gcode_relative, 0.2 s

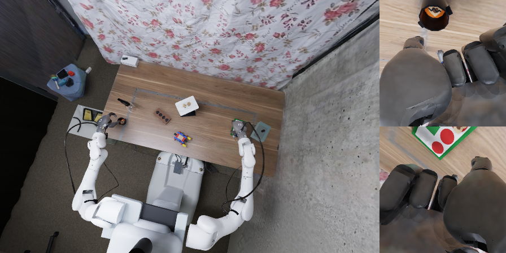R 617 -339 105, 6 -1 -100, -100 -3 -6, 38, tips -29 -146 235, -27 -192 234, 0 -139 141, 17 -145 132, 34 -150 121. L 464 524 114, 26 -23 -94, 59 81 -3, 36, tips -43 146 235, -42 191 234, -8 139 139, 10 147 132, 30 150 125. Camera 310 -83 1305, 19 5 -98, 25 -97 0

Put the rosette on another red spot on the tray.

T1 G91 G1 X4.4 Y19.2 Z9.4 A0.3 B0.3 C1.9 S40.5
T2 G91 G1 X0.0 Y0.0 Z0.0 A0.0 B0.0 C0.0 S38.7
